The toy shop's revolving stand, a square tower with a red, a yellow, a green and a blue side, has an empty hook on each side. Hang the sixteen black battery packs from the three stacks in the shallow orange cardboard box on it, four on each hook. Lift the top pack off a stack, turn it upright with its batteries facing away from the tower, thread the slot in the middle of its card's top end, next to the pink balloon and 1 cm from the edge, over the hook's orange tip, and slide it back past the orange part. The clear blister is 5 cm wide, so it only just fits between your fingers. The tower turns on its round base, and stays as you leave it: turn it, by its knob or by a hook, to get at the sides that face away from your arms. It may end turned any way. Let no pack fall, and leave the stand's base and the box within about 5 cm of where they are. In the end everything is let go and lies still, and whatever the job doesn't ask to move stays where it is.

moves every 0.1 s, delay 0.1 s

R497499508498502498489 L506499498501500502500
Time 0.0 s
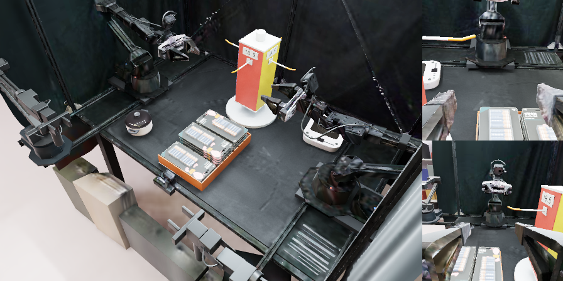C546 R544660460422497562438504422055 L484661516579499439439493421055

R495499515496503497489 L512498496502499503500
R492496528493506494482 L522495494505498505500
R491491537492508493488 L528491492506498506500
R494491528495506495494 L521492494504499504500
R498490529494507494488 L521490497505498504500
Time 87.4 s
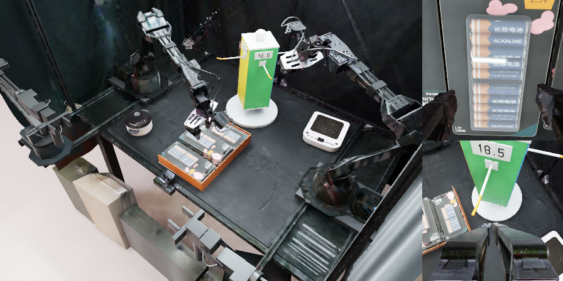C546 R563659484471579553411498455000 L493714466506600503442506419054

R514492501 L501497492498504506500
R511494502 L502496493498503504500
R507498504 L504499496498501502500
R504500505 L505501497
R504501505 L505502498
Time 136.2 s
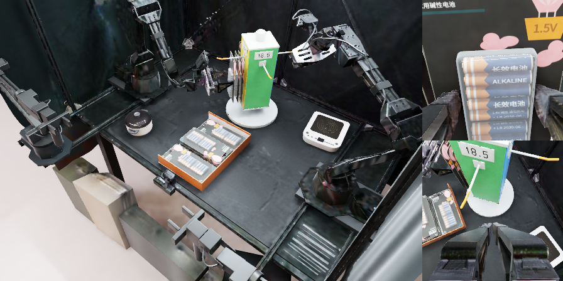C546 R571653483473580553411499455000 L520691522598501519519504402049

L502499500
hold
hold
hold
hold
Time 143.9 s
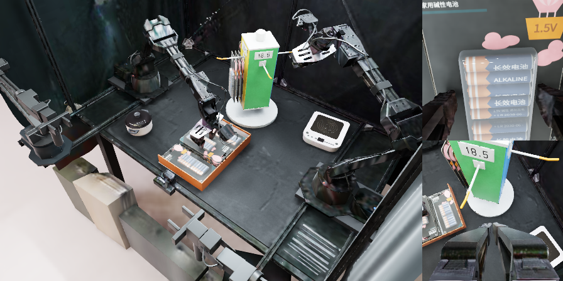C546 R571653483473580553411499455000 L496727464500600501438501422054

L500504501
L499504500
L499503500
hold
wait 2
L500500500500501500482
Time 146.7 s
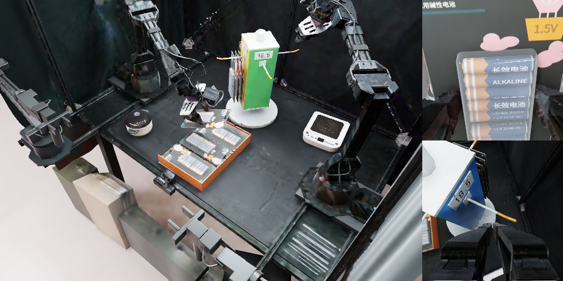C546 R580653525463580547420499440000 L495704478546589502463521409049

R504497530501496502500 L496479524495494478490
R504498528502496501500 L496481525495494478490
R504498526502497501500 L497482526495494478490
R503499523502497501500 L498483525496495478490
R503500519501496501500 L499484526496494477490
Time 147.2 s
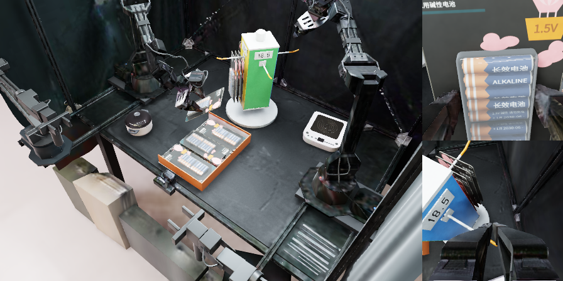C546 R580656538460580544424498435000 L493697489571570503482523404049

R503500517501496500500 L499485527496494477490
R503499513502497500500 L499487527496494478490
R504498510502498500500 L500488527497494478490
R503497507502498500500 L502489526497495478490
R504496506502498500500 L503489526496495477490
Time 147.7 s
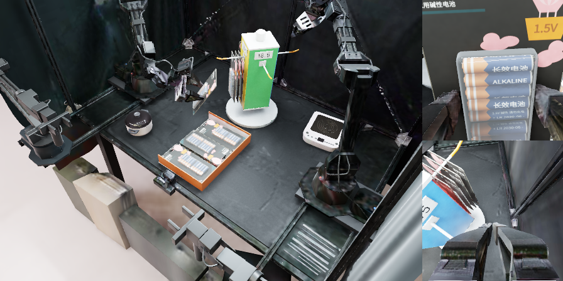C546 R580660545458581541428498431000 L493693502589544509500519402049

R504495504 L504491525496495478490
R504494502 L505491525496494478490
R504493501502499501500 L507494522496494479490
R503492501 L507495518497495481490
R503492500 L506497514498496485490
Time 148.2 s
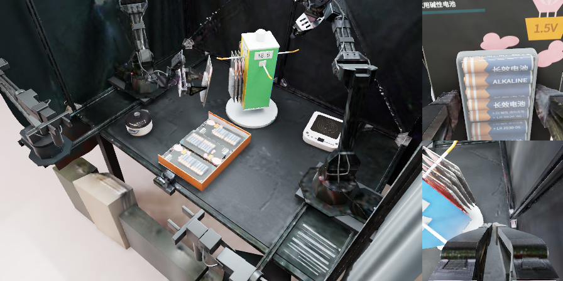C546 R581662547458581540430498429000 L495689513598516515514507401049

R503489499 L507498510500498490490
R503489499 L509499507501499493490
R503489499 L509500505501499495490
R503490499 L509500505500499496490
R503491499 L508500503500499496490
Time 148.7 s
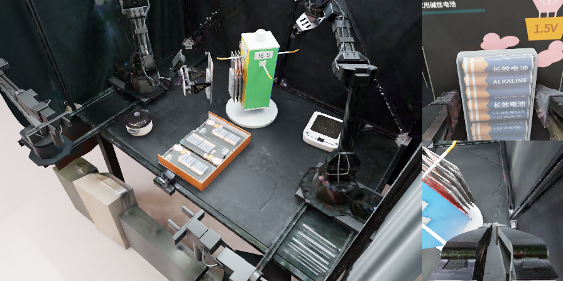C546 R581662547457581540430498429000 L498688517598505518518503402049

R502493499 L508500504500499496490
R501493498 L506501503501499497490
R499494498 L504500502
R499494498
R499496499
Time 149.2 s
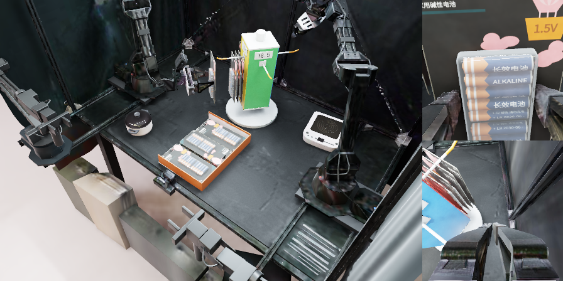C546 R582661547457581541430498429000 L501688518598502519519502402049

R499498499
hold
hold
hold
hold
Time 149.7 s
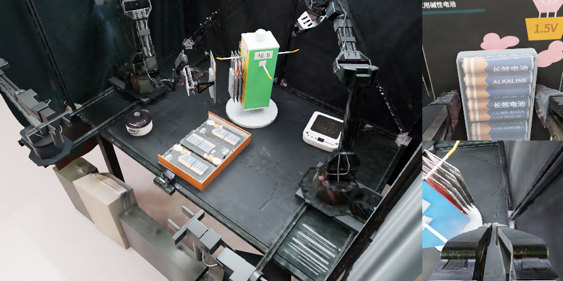C546 R582660547457580541430499429000 L501688518598501519519502402049

hold
L502501501
L505501501
L508501502
L509501501
L510501501
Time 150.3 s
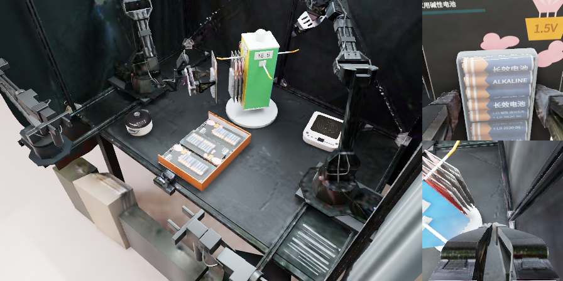C546 R582660547457580542430499429000 L502688519598501519519503402049

L511501500
L513502500
L514502500
L517502500
L519501500
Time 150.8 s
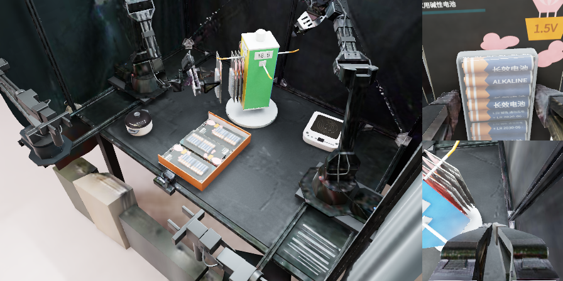C546 R582660547457580541430499429000 L507690520598501520520503402049

L514500500
L513499500
L512498498
L512497499
L511498500
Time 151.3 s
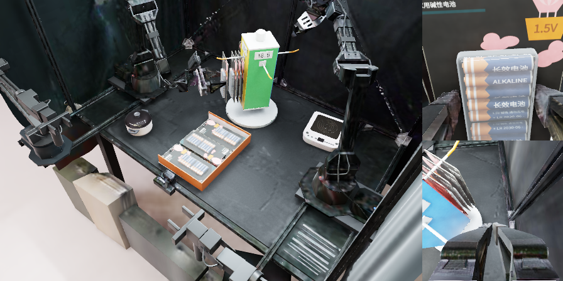C546 R582660547457580541430499429000 L513691521598501519519503402049

L510498499
L510498499
L510498499
L509498499
L506498498
